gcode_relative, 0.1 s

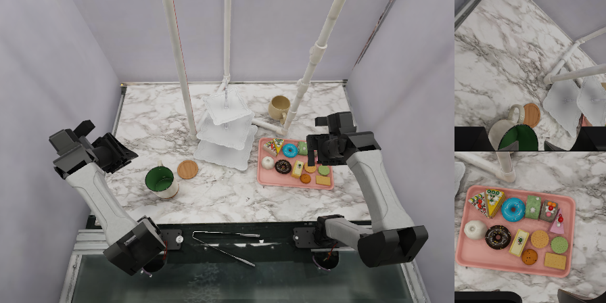R 213 -286 182, 42 1 -91, 2 -100 0, 74. L 211 344 243, 68 -23 -69, 31 -77 56, 32. Camera -167 42 961, 49 -1 -87, -1 -100 0

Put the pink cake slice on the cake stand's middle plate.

T1 G91 G1 X-0.2 Y-5.5 Z-5.4 A-0.5 B-1.0 C-0.6 S73.6
